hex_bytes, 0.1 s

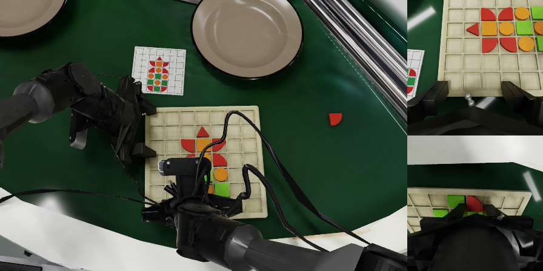R 21 842 200, -2 93 37, -100 1 -7, 24. L -58 843 336, 51 86 3, 4 1 -100, 75. Camera 865, 5 93 36, 100 -5 0

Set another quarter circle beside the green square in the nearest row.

800800800800800800DDC8007FB80080080080018A
